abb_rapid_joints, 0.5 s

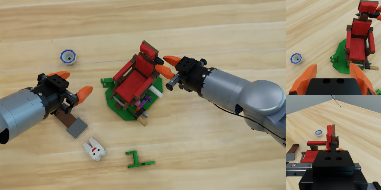R joints 40 98 -51 -17 4 0, 381 -64 212, 61 62 -50, 69 -72 -4, 24. L joints -40 89 -67 23 3 -1, 342 131 234, 56 -43 -71, -62 -79 -1, 55. Camera 138 1 756, 30 -2 -95, -8 -100 0
T_ROB_R: MoveAbsJ [40.1,98.3,-51.4,-17.2,4.1,-0.1], vmax, fine, tool0;
T_ROB_R: g_MoveTo 23.5;
T_ROB_L: MoveAbsJ [-40.0,88.7,-66.6,22.6,2.9,-0.9], vmax, fine, tool0;
T_ROB_L: g_MoveTo 55.5;

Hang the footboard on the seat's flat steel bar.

T_ROB_R: MoveAbsJ [40.2,93.5,-50.6,-13.5,4.1,-0.1], vmax, fine, tool0;
T_ROB_R: g_MoveTo 28.0;
T_ROB_L: MoveAbsJ [-37.9,85.9,-65.3,25.2,2.7,-0.6], vmax, fine, tool0;
T_ROB_L: g_MoveTo 56.5;
